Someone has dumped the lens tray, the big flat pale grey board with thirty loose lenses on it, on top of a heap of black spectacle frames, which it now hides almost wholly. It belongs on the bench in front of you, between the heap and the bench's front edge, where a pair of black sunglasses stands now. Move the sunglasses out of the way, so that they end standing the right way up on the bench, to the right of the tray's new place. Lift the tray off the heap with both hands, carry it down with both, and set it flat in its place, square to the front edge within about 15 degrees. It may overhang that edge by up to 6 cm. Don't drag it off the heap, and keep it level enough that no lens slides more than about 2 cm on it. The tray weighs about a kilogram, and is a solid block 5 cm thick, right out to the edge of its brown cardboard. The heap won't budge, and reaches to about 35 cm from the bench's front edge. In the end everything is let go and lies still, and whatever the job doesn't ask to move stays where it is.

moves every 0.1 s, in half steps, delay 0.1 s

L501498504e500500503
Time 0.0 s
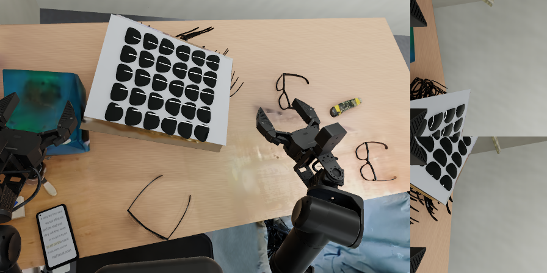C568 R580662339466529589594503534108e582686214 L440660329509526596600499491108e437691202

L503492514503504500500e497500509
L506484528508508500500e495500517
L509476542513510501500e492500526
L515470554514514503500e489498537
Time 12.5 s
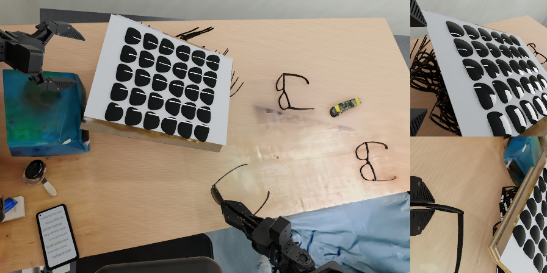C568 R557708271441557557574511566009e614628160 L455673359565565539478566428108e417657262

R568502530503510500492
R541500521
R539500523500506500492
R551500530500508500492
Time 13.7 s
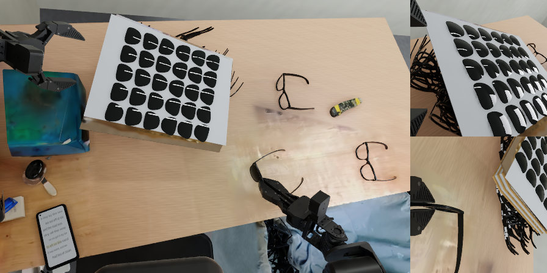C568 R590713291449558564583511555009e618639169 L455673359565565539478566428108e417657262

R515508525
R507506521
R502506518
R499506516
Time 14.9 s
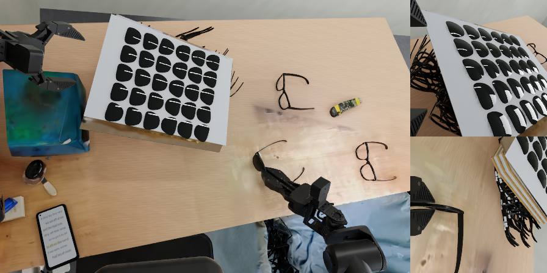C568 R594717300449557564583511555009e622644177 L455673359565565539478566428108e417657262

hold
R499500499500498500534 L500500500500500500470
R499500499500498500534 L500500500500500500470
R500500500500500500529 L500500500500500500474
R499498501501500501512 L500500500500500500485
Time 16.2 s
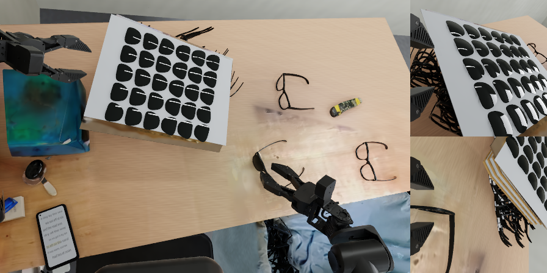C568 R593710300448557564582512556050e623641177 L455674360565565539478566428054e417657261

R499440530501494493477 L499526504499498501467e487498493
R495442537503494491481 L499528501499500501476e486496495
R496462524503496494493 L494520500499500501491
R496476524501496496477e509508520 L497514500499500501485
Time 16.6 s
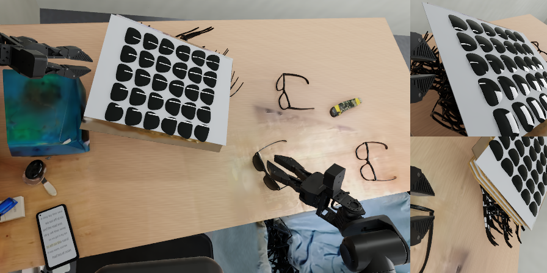C568 R593699305449558563581508558029e626638179 L455678360565565540478566428020e416657261

R498484528500496497478e510510527 L499512501500500500487
R493478533503496497484 L499510501501500501491
R498484525 L497510500
R499488521 L497508500
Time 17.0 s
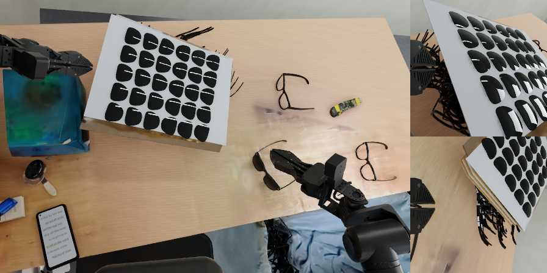C568 R592695310449559562580506560005e628639184 L455680360565565540478566428004e416657261

R500492517500498497500 L497508500
R499492516 L497508500
R500492514 L497506500
R500492514501500499500 L497508500
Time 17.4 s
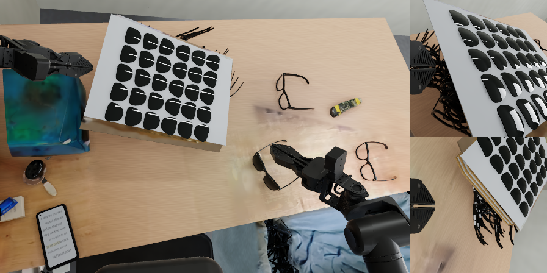C568 R592693313448559562579505561004e629639187 L455681360565565540478566428003e416657261

R500494514 L497508500
R499496507 L497506500
L497504500
hold
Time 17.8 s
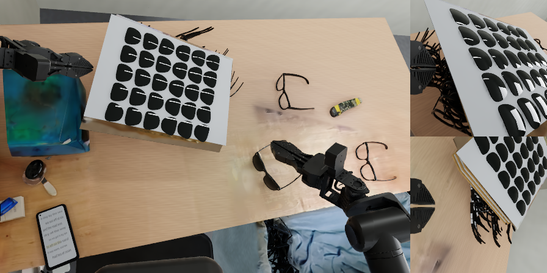C568 R592692315449559562579504561004e630639189 L455682361565565540478566428003e416657261

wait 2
R499502501500498497500e501500504
R493504504501494496500e499508507
R485504507504490496500e496520513
R479508513506486494500e493530518
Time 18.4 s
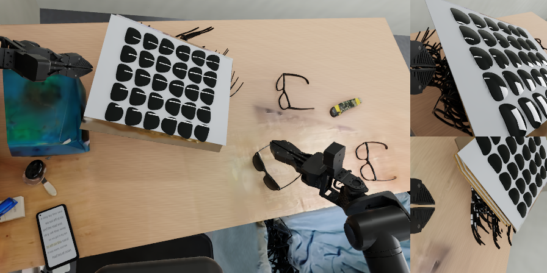C568 R591693316448560561577502563004e630640190 L455682361565565540478566428003e415657261

R473510519506484491500e492538526
R468508525507480490500e489544534
R464508529510476487500e487548540
R462510533510476484500e485548547
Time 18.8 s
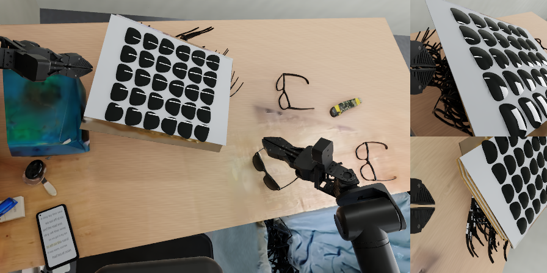C568 R586695319445562556568494573004e628647196 L455682361564565540478566428003e415657261

R457506536510474481500e483548555
R455502540508474480500e481546563
R457498545508476477500e481542568
R461494549508476474500e480536572
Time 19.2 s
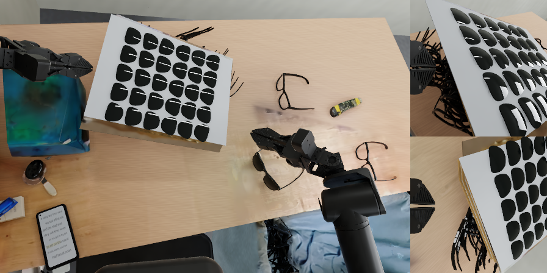C568 R578697326445567550551480584004e625656207 L455682361564565540478566428003e415657261

R464488549509476473500e479530574
R470482551509480473500e480522572
R474478550508482474500e481514571
R480474547508484474500e481510568
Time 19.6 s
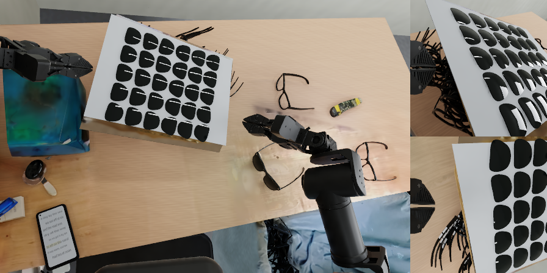C568 R572695335452575545532467589004e621662221 L455682361564565540478566428003e415657261

R485472544508488474500e483504561
R486470537507492479500e485500553
R492474531505494483500e488498544
R495480523504496487500e491498533
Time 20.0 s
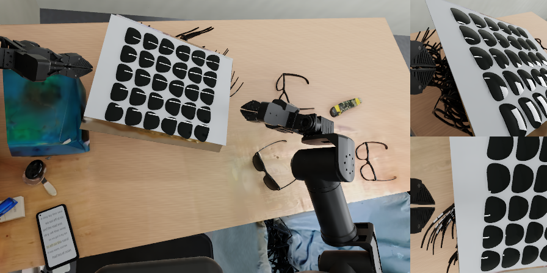C568 R570690343462581545519459589004e618663232 L455682361564565540478566428003e415657261

R496488513503498491500e493498518
R497494506e497500509
hold
hold
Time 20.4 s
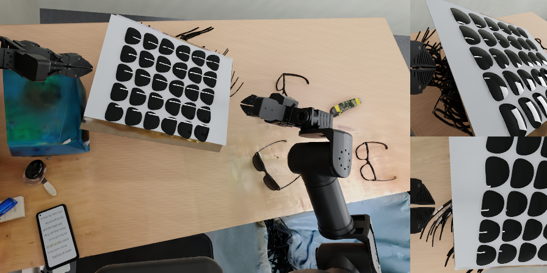C568 R569688345466582546515456589004e617663236 L455682361564565540478566428003e415657260

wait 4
R493526504 L504498499
R485552510501498501500 L506498497500498500500
R477556506 L508498497
R477544503 L511498497
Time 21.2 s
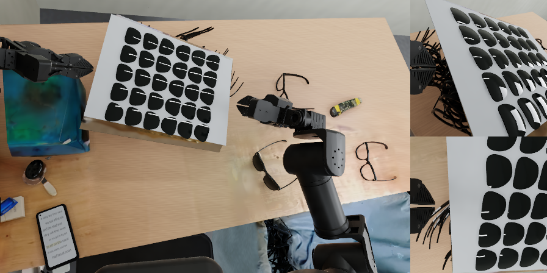C568 R567694347465581547515455588004e615664235 L455682360564566540478566428003e416658260

R479520505 L514498497
R480506503 L518500498
R482498505 L520500500
R479496502 L521500498
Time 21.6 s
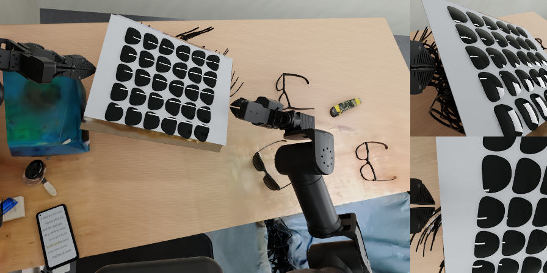C568 R563698347465581546515456589004e613666236 L457682360564566540478566428003e416660259

R479494499501496501500 L524500495
R480492497 L524500495501504499500
R477492498500494503500 L528498494500506497500
R470490496501492504500 L532498492501506496500
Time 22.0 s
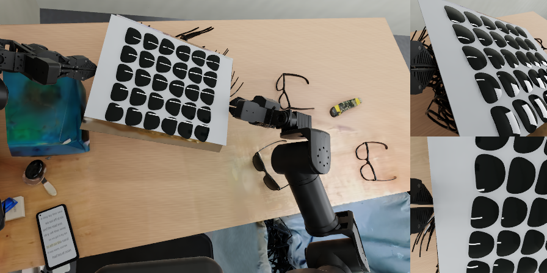C568 R561698348465582546515456589004e612666237 L459683360563566541478566428003e417661259

R466486498503492506500 L537494494501506496500
R463482498503492506500 L537490494503508494500
R463470498506492506500 L537476497504508496500
R463460498506492506500 L537462497504508496500
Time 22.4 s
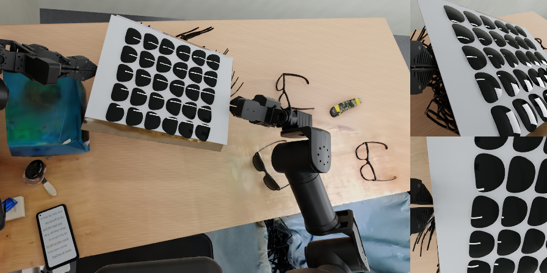C568 R562697348465582546515456589004e612666238 L459683360563566540478565428003e417661258

R465438505504486501500 L535446490503502491500
R468420513501480499500 L534438480504496487500
R469440512504484501500 L535458481504500490500
R465468502506488503500 L534478488504506493500e497504494
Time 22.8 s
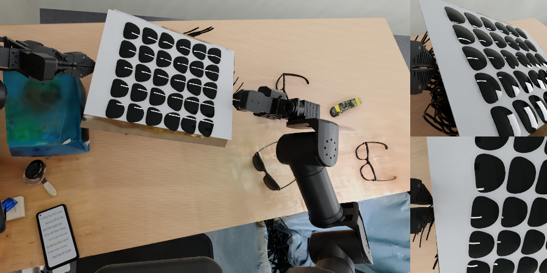C568 R562689350466583545511456589004e613663243 L459676358563565543483566426003e417662257

R462488491503490506500 L532486492503508494500e497498500
R462488491503490506500 L532486492504508496500
R460486492503490506500 L534486494504506496500
R460486492503490506500 L531486494504506496500
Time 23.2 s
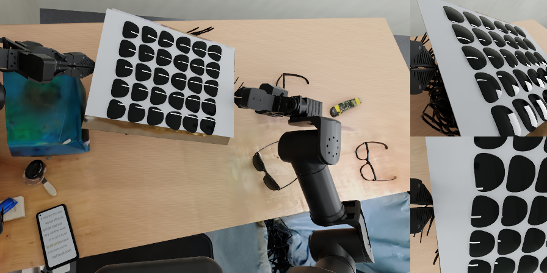C568 R563688351466583545511456589004e613662243 L459675358563564543483566427003e416663256

R460486492503490506500 L532486495504508496500
R460486492503490506500 L532486495504508496500
R460486492503490506500 L532486495503506494500
R460486492503490506500 L531486494503506494500
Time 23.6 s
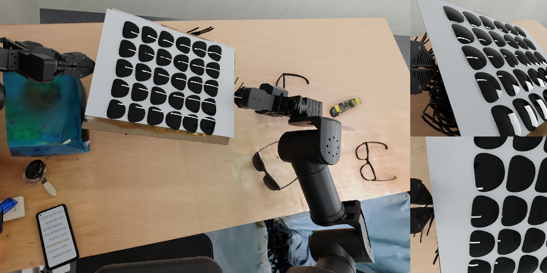C568 R563688351466583545511456589004e613662243 L459676358563564543483566427003e416663256

R460486492503490506500 L532486492504508496500
R460486492503490506500 L534484494504508496500
R460486492503490506500 L534484494504508496500
R466484481501488504500 L532486475503504494500
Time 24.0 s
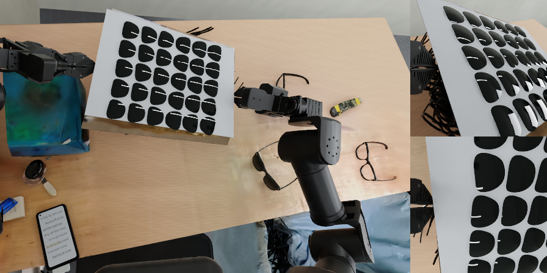C568 R563688351466583545511456589004e613662243 L459676358563564543483566427003e415663255

R471482469503486503500 L530488457501502493500
R474480455501482501500 L531492436503502491500
R475480448500482500500 L531492425503500491500
R477482458501486501500 L531492436503502491500
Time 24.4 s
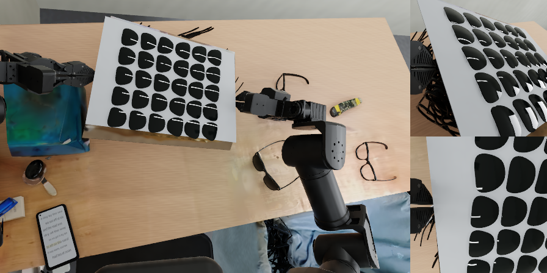C568 R564687346465583543507457590004e616661240 L460676350563563545487565425003e414669248

R477484458503486500500 L531490436504502493500e486528445
R477484449501484499500 L531492427501500493500e483530434
R478484448500484500500 L530494426501500493500
R479486449500484500500 L531494425503500491500
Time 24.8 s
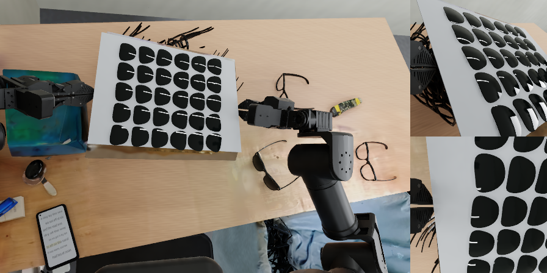C568 R565685338466585541502457590004e619660235 L461677338563562547492565424003e412676235

R479488447500482500500 L530494420503498491500
R479488449500484500500 L530494426503498491500
R482490449500486500500e521484470 L531496427503498491500
R482492447499484499500e522480469 L531496425503498491500e506518422
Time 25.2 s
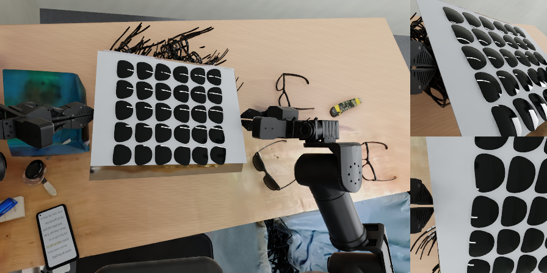C568 R566684330465586538496458591004e622658230 L462679324562561550498565424003e412681221

R482492449500484497500 L531496427501500493500e504514426
R481494448500484500500 L528498425501500493500
R481494445500484500500 L530498423503498491500
R481496448499486499500e512488467 L527498429503498491500
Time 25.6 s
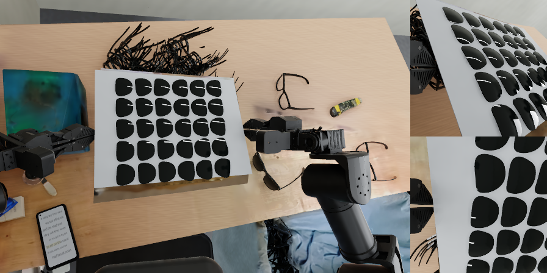C568 R568684322466587535489459591004e625656223 L464681310561560552503564423003e414684206

R481498448499486499500e514484469 L527498429504498493500
R481498445499484499500 L528498425504498493500
R482500449500486500500 L529498430501498493500
R482504438500488503500 L527498432503500494500
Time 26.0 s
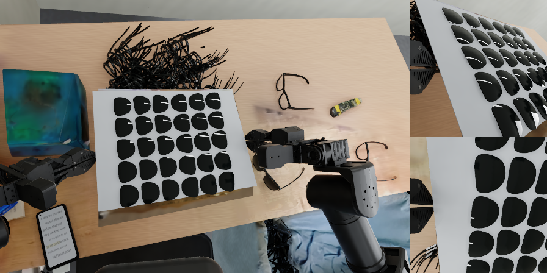C568 R569684314467589533483460590004e627654216 L466684297560558555508563423003e419684188

R485508427500490503500e496500432 L530496426504502496500
R485508430499492501500e497494434 L529496430504504496500
R483510425499492501500 L529496430503504494500e510458415
R483512420499492504500 L529496427503504494500e506446408
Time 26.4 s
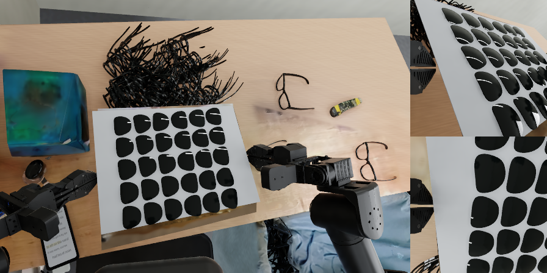C568 R570686303467589532482461590004e626655205 L468687284559558556510563423003e424680172

R482508438499492504500 L527492443504506496500
R480528464497492503500e501484465 L525514468501506493500
R476552476494492503500e507480479 L524538484498504493500
R475568471492492503500 L524554484496504493500e487482485
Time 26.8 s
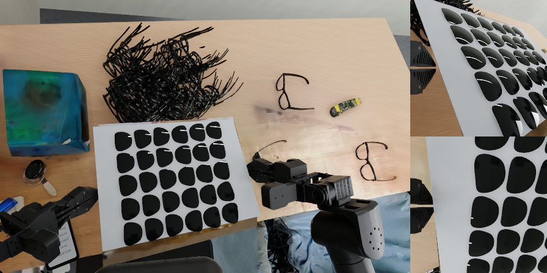C568 R571691295467589531481461590004e623655194 L469693276560558555510563423003e424673161

R474570478492492503500 L525552488497504492500e479484493
R471566483493492504500 L524552490497506494500
R471556486494492506500 L524544495497506494500
R471536486496492504500 L524522498501504493500
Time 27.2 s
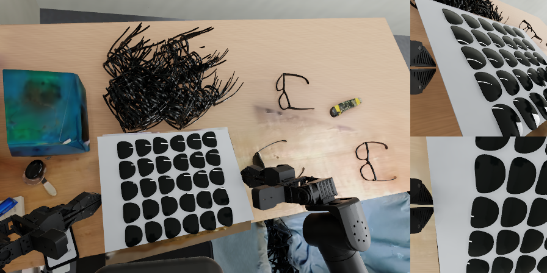C568 R571705293468591527481466592004e623654193 L469707275560560552511559420003e422671160

R472528489499492504500 L524512498504504493500
R470524491500494506500 L524510498504504493500
R472522489499494507500 L524508498503504494500e490500504
R472516489500492506500 L523502500504504496500e489498506
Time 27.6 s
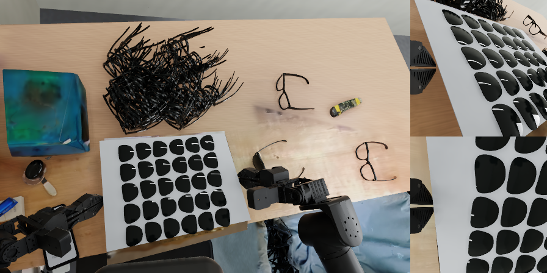C568 R572713293468591526481467592004e623654193 L469714275560560552512558419003e421671160

R470508491500492506500 L523494497503506494500
R473502491500494506500 L521492495503504494500
R477502492500494506500 L520492497503504494500
R480504492500494503500 L518494498503504494500
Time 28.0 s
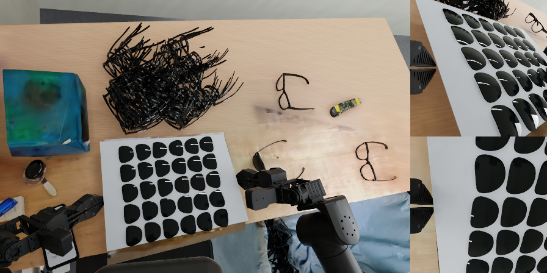C568 R571715293468591526481467592004e623654193 L469717274560561552511558419003e419671161

R483504492 L516496498
R484502493500498503500 L514494500503502497500
R484502493 L513494498
R483500492 L513492498
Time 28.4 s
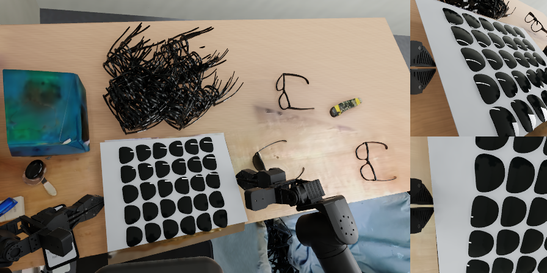C568 R571716293468591526480467592004e623654193 L469718274560561552511558419003e419671161

R483500492 L514492497
R483500492499496504500 L514492497
R483500492499496504500 L513492498
R483500492 L513492498
R483500492 L514492497
R483500492 L514492497
R491502494499498501500 L507496498
R500502497 L500502497499500499500
R511500500500500500500 L487500496
R525498502 L476500493
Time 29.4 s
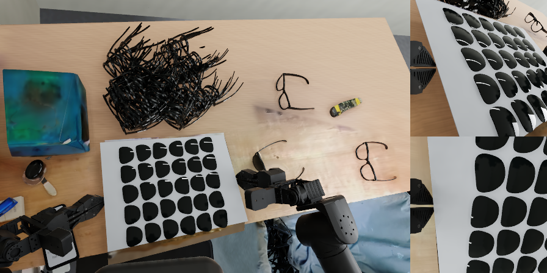C568 R572717293468591526481467592004e623654193 L469718274561560552512558419003e419670161

R531476505 L466480495
R533456507 L467458493
R524436507 L476434496
R517426505 L483426497
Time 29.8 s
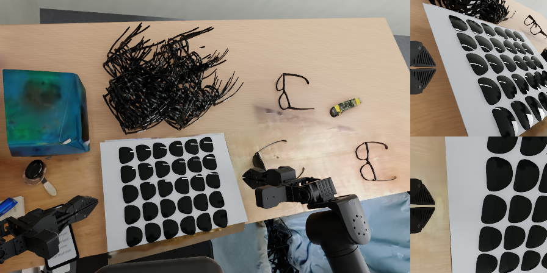C568 R577711293468591525481468593004e624653192 L463712273561560551512557419003e417668160

R509454506 L492452500
R503484506 L496484501
hold
hold
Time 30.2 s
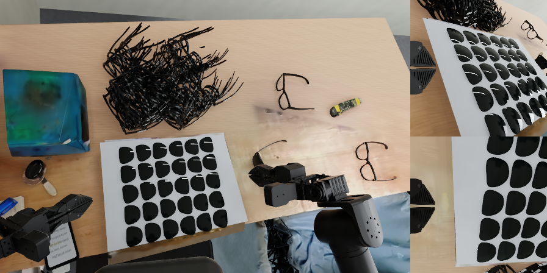C568 R579704294468591526481467593004e624652192 L461705273561560552512557419003e416667159

hold
hold
hold
hold
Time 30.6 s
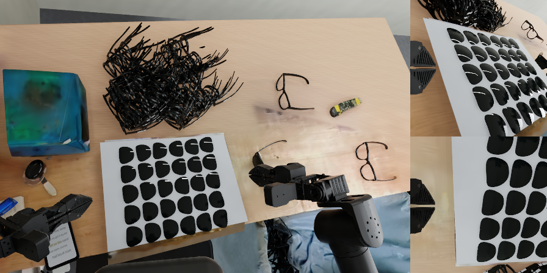C568 R579703294468591526481467592004e624652192 L461705273561560551512557419003e416667159

hold
hold
hold
hold
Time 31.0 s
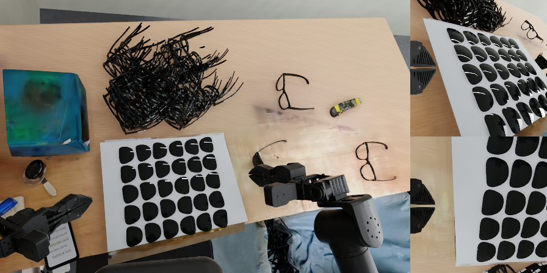C568 R579703294468591526481467592004e624652192 L461705273561560551512557419003e416667159

hold
hold
hold
hold
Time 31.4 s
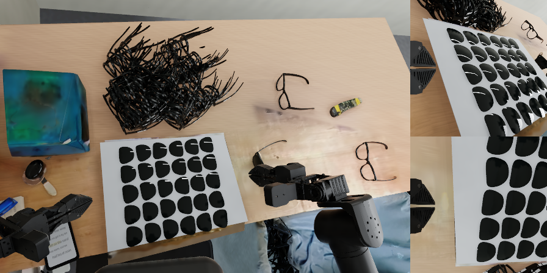C568 R579703294468591526481467592004e624652192 L461705273561560551512557419003e416667159

done
